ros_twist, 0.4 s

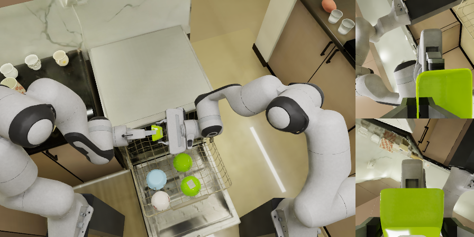R 312 104 137, -20 96 18, -90 -11 -42, 61. L 301 126 163, 17 -98 -8, 40 14 -91, 2. Camera -155 1 1207, 45 2 -89, 3 -100 -1

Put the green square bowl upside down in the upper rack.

right_twist: {linear: {x: 0.000, y: 0.000, z: 0.000}, angular: {x: 0.00, y: 0.00, z: 0.00}}
right_gripper: {position: 0.055}
left_twist: {linear: {x: -0.001, y: 0.001, z: -0.002}, angular: {x: 0.00, y: 0.00, z: 0.00}}
left_gripper: {position: 0.000}
